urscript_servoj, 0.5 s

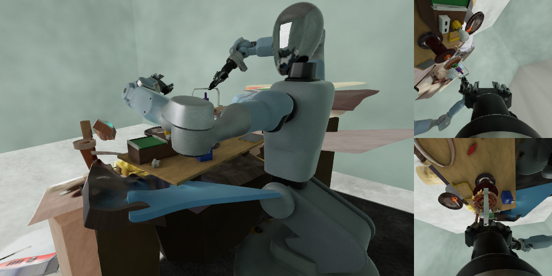R joints -78 -51 61 95 -75 29 48, 506 -78 944, 30 65 -70, -91 40 -1, 18. L joints -56 -3 76 -102 113 24 -38, 509 215 998, 51 -85 11, 62 46 64, 51. Camera -327 901 1052, 63 -72 -29, -75 -66 -1
servoj([-1.3636, -0.8888, 1.0566, 1.6500, -1.3007, 0.4980, 0.8360]) # right
rq_move(211) # right
servoj([-0.9836, -0.0524, 1.3188, -1.7855, 1.9681, 0.4219, -0.6662]) # left
rq_move(131) # left

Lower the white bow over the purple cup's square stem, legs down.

servoj([-1.3579, -0.9098, 1.0268, 1.6542, -1.2906, 0.4724, 0.8443]) # right
rq_move(255) # right
rq_move(130) # left
